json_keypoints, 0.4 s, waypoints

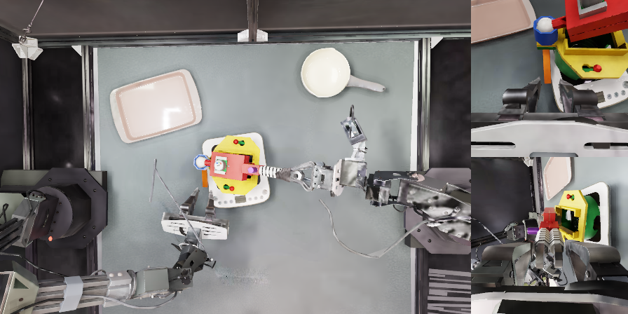R 97 -65 179, 12 91 -40, -5 -40 -92, 38. L 35 116 64, 67 -10 -74, -10 -99 4, 24. Camera 149 -1 773, -3 6 -100, 0 -100 -6
{"right": {"points": [83.2, -174.1, 227.3, 98.9, -53.5, 205.6, 95.7, -76.9, 152.1]}, "left": {"points": [-44.9, 128.1, 152.6, 32.9, 94.5, 64.8, 37.3, 138.2, 63.0]}}

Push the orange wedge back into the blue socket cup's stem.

{"right": {"points": [83.1, -174.2, 227.3, 97.8, -61.3, 188.0, 96.7, -69.3, 169.7]}, "left": {"points": [-37.0, 130.9, 148.8, 41.5, 97.6, 61.5, 45.6, 140.9, 59.6]}}
